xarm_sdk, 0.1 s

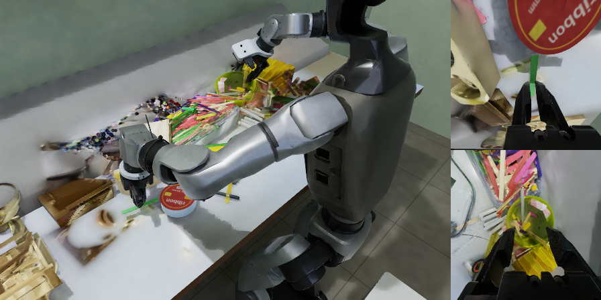R 383 -111 144, 46 22 -86, 88 -19 43, 49. L 260 334 37, 2 13 -99, -97 25 1, 8. Camera -208 511 608, 55 -51 -67, -68 -73 0
right.set_servo_cartesian([383.1, -110.5, 143.8, 153.6, -16.2, 85.9])
right.set_gripper_position(510)
left.set_servo_cartesian([260.1, 334.1, 36.7, 179.4, 7.7, -104.6])
left.set_gripper_position(81)

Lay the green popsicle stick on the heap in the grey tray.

right.set_servo_cartesian([383.0, -110.8, 143.6, 153.5, -16.1, 85.9])
right.set_gripper_position(513)
left.set_servo_cartesian([263.3, 333.5, 41.4, 180.1, 7.7, -104.5])
left.set_gripper_position(0)
